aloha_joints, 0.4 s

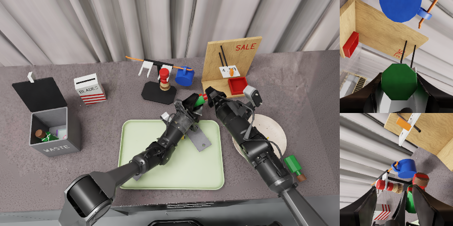R joints 24 72 -61 -16 11 81, 393 -143 229, 90 31 -31, -11 -51 -85, 48. L joints -45 112 -70 -14 -43 -104, 419 -103 153, 79 -61 8, 21 39 90, 36. Camera 17 -8 848, 46 0 -89, -3 -100 -2
[-0.792, 1.947, -1.227, -0.247, -0.759, -1.824, 0.36, 0.421, 1.258, -1.063, -0.288, 0.184, 1.420, 0.48]

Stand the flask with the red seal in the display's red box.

[-0.789, 1.938, -1.234, -0.293, -0.891, -1.845, 0.25, 0.421, 1.258, -1.063, -0.288, 0.184, 1.420, 0.48]
